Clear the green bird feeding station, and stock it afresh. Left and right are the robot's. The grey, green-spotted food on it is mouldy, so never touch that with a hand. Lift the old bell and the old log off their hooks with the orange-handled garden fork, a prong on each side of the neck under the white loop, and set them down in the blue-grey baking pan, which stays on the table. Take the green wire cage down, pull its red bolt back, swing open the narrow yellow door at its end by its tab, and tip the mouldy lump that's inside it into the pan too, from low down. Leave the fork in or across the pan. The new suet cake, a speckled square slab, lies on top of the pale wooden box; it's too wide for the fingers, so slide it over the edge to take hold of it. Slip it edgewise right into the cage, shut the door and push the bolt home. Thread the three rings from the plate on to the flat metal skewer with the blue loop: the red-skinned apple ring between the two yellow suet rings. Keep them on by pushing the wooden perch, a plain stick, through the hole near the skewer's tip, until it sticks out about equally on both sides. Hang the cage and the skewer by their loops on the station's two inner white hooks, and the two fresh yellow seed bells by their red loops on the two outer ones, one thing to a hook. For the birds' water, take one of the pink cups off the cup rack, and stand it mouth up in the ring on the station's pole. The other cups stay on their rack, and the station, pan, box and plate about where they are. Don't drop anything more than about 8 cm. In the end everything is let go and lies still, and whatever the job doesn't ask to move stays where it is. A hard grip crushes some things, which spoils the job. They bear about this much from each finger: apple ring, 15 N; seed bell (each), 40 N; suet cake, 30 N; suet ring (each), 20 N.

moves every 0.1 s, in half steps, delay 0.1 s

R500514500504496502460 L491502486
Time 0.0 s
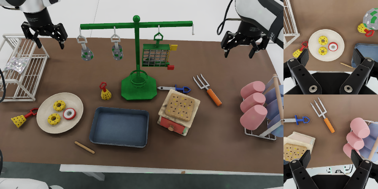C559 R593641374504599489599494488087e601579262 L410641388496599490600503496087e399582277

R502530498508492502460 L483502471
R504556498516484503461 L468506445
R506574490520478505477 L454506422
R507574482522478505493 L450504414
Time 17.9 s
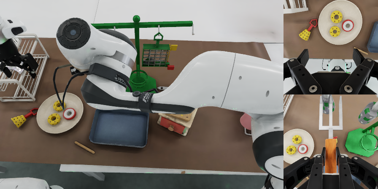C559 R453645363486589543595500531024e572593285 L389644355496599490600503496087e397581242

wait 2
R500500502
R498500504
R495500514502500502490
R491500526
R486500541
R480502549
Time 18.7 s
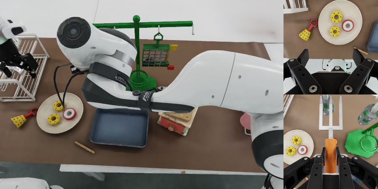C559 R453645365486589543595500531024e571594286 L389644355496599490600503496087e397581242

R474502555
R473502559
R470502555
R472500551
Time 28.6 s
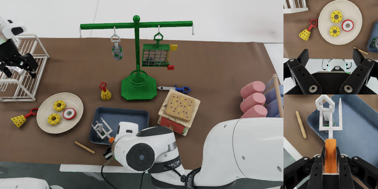C559 R470699309467587536576501565024e583581259 L390644355496599490600503496087e397581242

R523502473
R536502462
R544500462506498498490
R547496468510498496490
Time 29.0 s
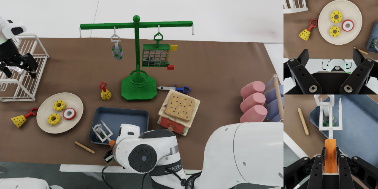C559 R471700305466588533576505565024e583580256 L390644355497599490600503496087e397581242

R543492474512498495490
R537490480510496498490
R533490486508496498490
R530492491508496498490
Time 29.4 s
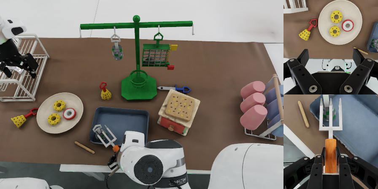C559 R475700300467588535576503565024e585580247 L390644355497599490600503496087e397581242

R526494493506496498490
R524494491506496498490
R524494489506496498490
R522494491506496498490
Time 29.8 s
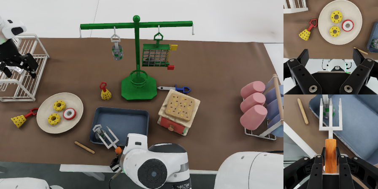C559 R478700298467588536576502564024e586580243 L390644355497599490600503496087e397581242

R520492495506496500490
R516492499506496500490
R514492501504496500490
R512494501504496498490
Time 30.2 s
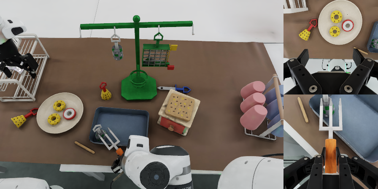C559 R479700297467587536577502564024e587580241 L390644355497599490600503496087e397581242

R512494501504494498490
R510496500504496498490
R508496500
R504498498
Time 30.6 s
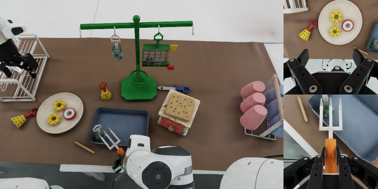C559 R480699298467587536575501566024e588580240 L390644355497599490600503496087e397581242

hold
hold
hold
hold
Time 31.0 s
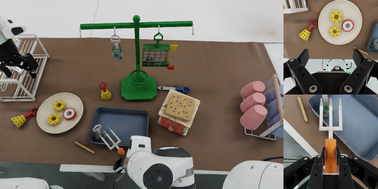C559 R480699297467587537575500566024e589580239 L390644355497599490600503496087e397581242

hold
R500484500
R500466498
R504426498
R508394498
R511372518504506498490
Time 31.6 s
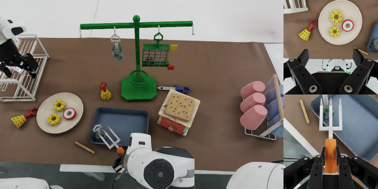C559 R480694298466587535575502566024e592579237 L390644355497599490600503496087e397581242

R512364536504510498490
R515378573504518498490
R517398603502524496490
R513426610500526496490
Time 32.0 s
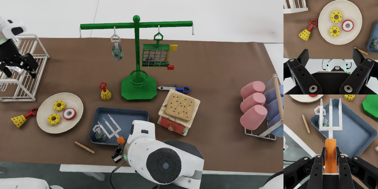C559 R482675304467586539579501562024e601580231 L390644355497599490600503496087e397581242

R509446610498524496490
R505456604498522494490
R500472582498516494490
R496474582498514494490
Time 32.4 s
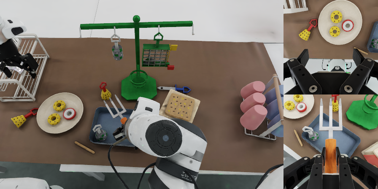C559 R485665317472586543585502552024e601580231 L390644355497599490600503496087e397581242

R496472588498516494490
R498466598498518494490
R498472588500516494490
R498470592500518494490
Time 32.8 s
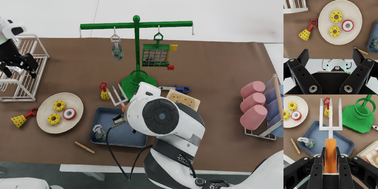C559 R486659327474586544589503546024e598579234 L390644355497599490600503496087e397581242

R500470596500518494490
R503464604500522494490
R500470590500520494490
R498470594500522494490
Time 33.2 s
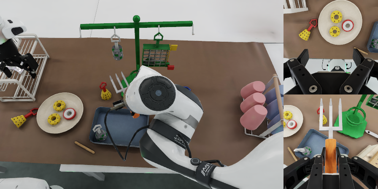C559 R488654338478586545592502540024e596579238 L390644355497599490600503496087e397581242

R496472594500522494490
R498472596500522496490
R498478586500518496490
R496484580500516496490
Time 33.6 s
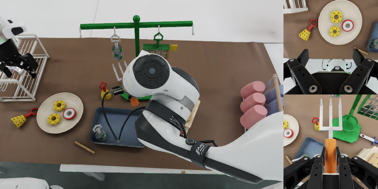C559 R488649347481587546594502534024e593578244 L390644355497599490600503496087e397581242

R495490570500514496490
R495492564502514496490
R497494560502512496490
R498496554502512496490
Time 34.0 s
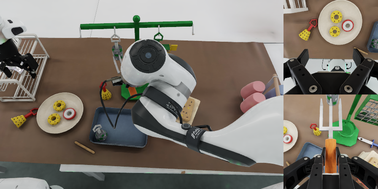C559 R487646354482587546595503531024e591579249 L390644355497599490600503496087e397581242

R498498550502510496490
R498498550502510496490
R498500550502510494490
R498500550502510494490
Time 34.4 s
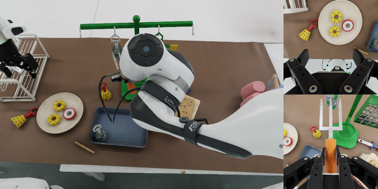C559 R487645357483587546595503530024e590579251 L390644355497599490600503496087e397581242

R500502546502510496490
R500502540502510496490
R504504536502510496490
R503504532502510496490
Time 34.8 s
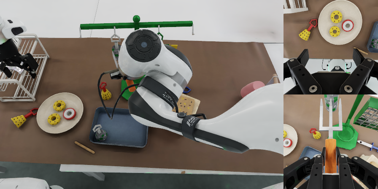C559 R486645359483587546595503530024e589579254 L390644355497599490600503496087e397581242

R505504532502510496490
R505504532502508496490
R501504528502506496490
R499504520
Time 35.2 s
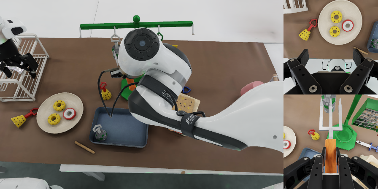C559 R487645361485587547596501528024e589579255 L390644355497599490600503496087e397581242

R496502510
hold
R500496496
R502496494
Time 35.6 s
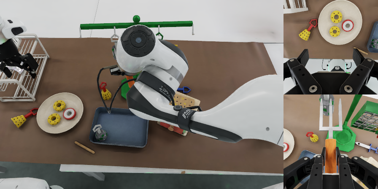C559 R486646363486587547596501526024e588580258 L390644355497599490600503496087e397581242

R504498494
R506498496
R506498498
R508498498
R506498498
R506498496
R506500496
R506500496
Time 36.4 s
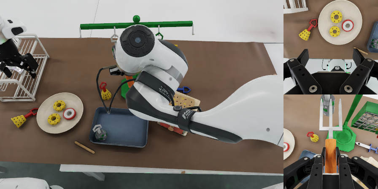C559 R486645363486587547596501527024e588580258 L390644355497599490600503496087e397581242

R504502496
R504504498
R502504498
R502504498
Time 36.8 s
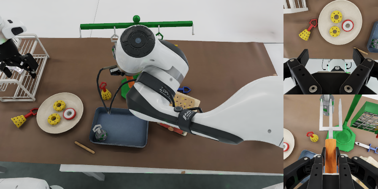C559 R486645363487587548596500527024e588580257 L390644355497599490600503496087e397581242

hold
hold
hold
hold
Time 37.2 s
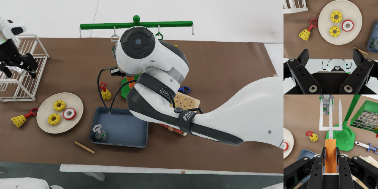C559 R487645362487587548596500527024e588579257 L390644355497599490600503496087e397581242

hold
R496500506502500502490
R494498508506502504490
R491498520510502504490
R489500529512502503490
R486502541512502503490
R480504549508502504490
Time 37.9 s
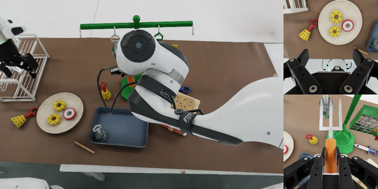C559 R487644365487584552597499526024e588580257 L390644355497599490600503496087e397581242

R475506559504500504490
R469508567
R463504574
R461504574
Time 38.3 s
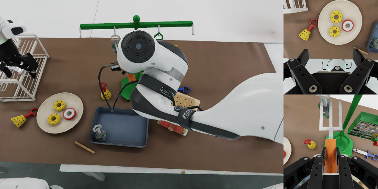C559 R487645370487583555597498525024e587580260 L390644355497599490600503496087e397581242

R463504566
R468504555
R474498541
R479490529
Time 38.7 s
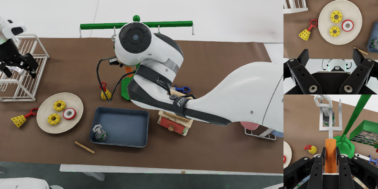C559 R484645377486582555597500525024e586582266 L390644355497599490600503496087e397581242

R483480521
R487470517
R489466515
R489464513
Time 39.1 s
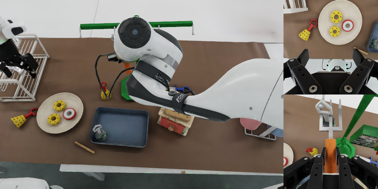C559 R483642379485582556597501525024e585582267 L390644355497599490600503496087e397581242

R486468509
R486474507
R484484503
R484492503496496498490
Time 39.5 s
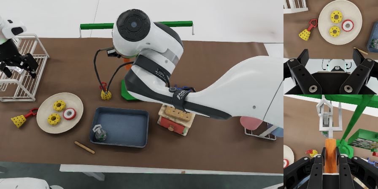C559 R484637380486581557597500524024e585582267 L390644355497599490600503496087e397581242

R484496499494496498490
R484496497494496498490
R484494493494496498490
R483492487494496498490
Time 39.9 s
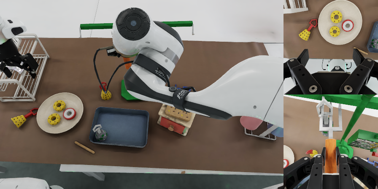C559 R484637380486581557597500523024e585582267 L390644355497599490600503496087e397581242

R485490481494496498490
R487488475496496500490
R488486464
R492488454
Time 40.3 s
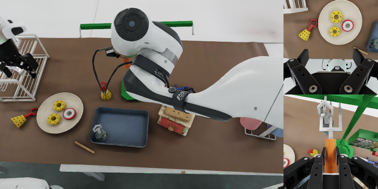C559 R483636378486581557597500524024e585582267 L390644355497599490600503496087e397581242

R495494444494498500490
R497498438494498500490
R499500442494500500490
R500502450494500500490
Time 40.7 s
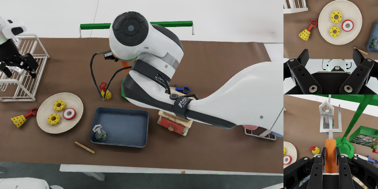C559 R482634373485581557597500525024e586581263 L390644355497599490600503496087e397581242

R494510452492502500490
R488520452490506500490
R475534439486510503490
R465544426486512503490
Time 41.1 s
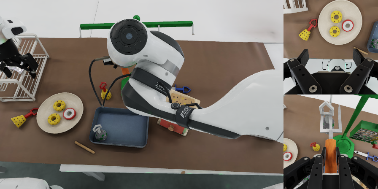C559 R481635367486582556597499525024e587580260 L390644355497599490600503496087e397581242

R467538435488510503490
R465540432488512503490
R467542431488514501490
R469542435490514500490
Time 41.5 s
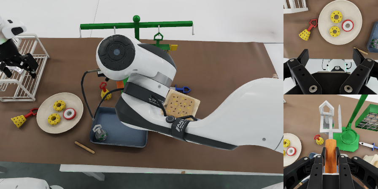C559 R477641357488584553598502519024e586580259 L390644355497599490600503496087e397581242

R467544431492514498490
R465548430492514498490
R467546435494512498490
R467548433494512498490
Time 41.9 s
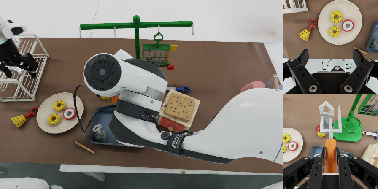C559 R474647346492586550599502512024e585580258 L390644355497599490600503496087e397581242

R467548431496514498490
R471544435496514496490
R471544431498514496490
R473546427498516496490
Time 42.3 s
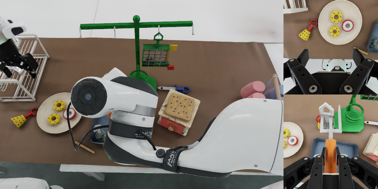C559 R471653336496587549600502506024e583581257 L390644355497599490600503496087e397581242

R475542433500514498490
R477544429500514498490
R479544425502516496490
R483540431502514496490
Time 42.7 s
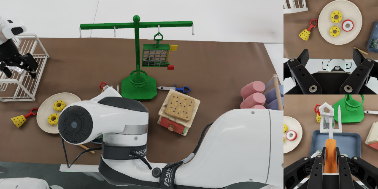C559 R468659325500587550600501498024e582581257 L390644355497599490600503496087e397581242

R483540427504514496490
R485540423506516498490
R487538431506514498490
R489538434506514498490
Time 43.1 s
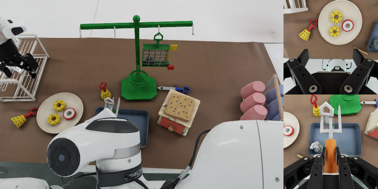C559 R467665313504586552600500491024e580581257 L390644355497599490600503496087e397581242

R489536444506512498490
R492532454506510498490
R490528462506508498490
R491528472504506498490
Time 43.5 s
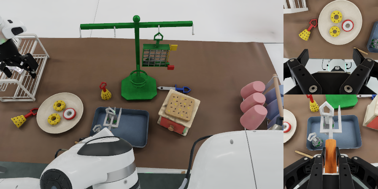C559 R467669304507584554599501485024e578582257 L390644355497599490600503496087e397581242

R491528480502504498490
R491526486
R491526488502504498490
R492522490
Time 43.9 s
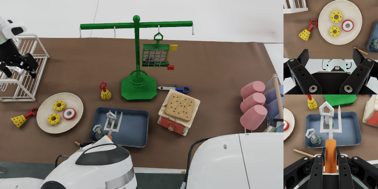C559 R467672302508583555599501483024e577582257 L390644355497599490600503496087e397581242

R490524490
R490524492
R490522494
R490516494
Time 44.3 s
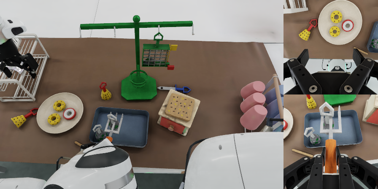C559 R468675301509583556598501482024e576583258 L390644355497599490600503496087e397581242

R488512495
R488508495
R488508495
R488508495
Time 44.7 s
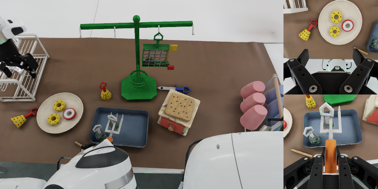C559 R468675301509583556598501482024e575583258 L390644355497599490600503496087e397581242

R490506494
R492504498
R494500502
R494496504
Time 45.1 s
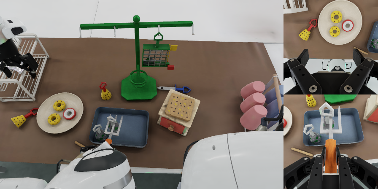C559 R467677300509582556598501482024e574583259 L390644355497599490600503496087e397581242

R496496504
R498496502
hold
hold
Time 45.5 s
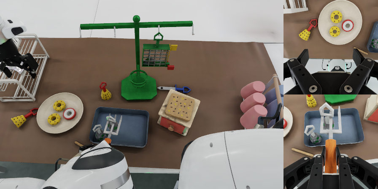C559 R466676300510583555598501481024e574584260 L390644355497599490600503496087e397581242

hold
hold
hold
hold
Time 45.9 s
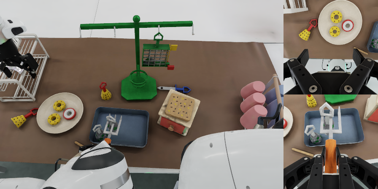C559 R466676300510583556598501482024e574584260 L390644355497599490600503496087e397581242

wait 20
R500502496
R500504492504500500490
R497512482506500500490
R495518474510502500490
R493532474510502502490
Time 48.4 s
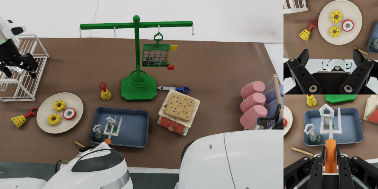C559 R466677299510582556599500483024e573584260 L390644355497599490600503496087e397581242

R489544476510504504490
R487560485506504504490
R488572493504504504490
R486574499502504504490
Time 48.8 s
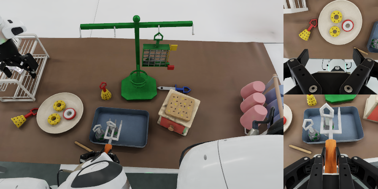C559 R467681296510579560599500483024e572585260 L390644355497599490600503496087e397581242

R484570501500504504490
R482562499498504506490
R482554497498504506490
R482548495500504508490
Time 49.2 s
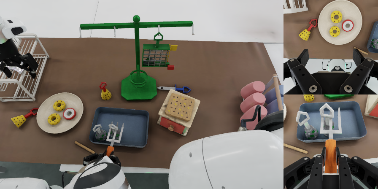C559 R467689296512579561598499483024e569586262 L390644355497599490600503496087e397581242

R482544495500502508490
R482540493500502508490
R482536495498502506490
R482530495498502506490
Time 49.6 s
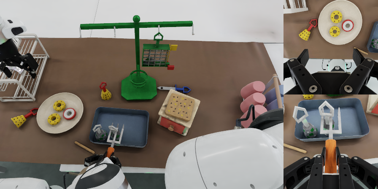C559 R467693296512578561598499482024e567587264 L390644355497599490600503496087e397581242

R482526495498502506490
R479522487498502508490
R477520481498502508490
R474520465498502508490
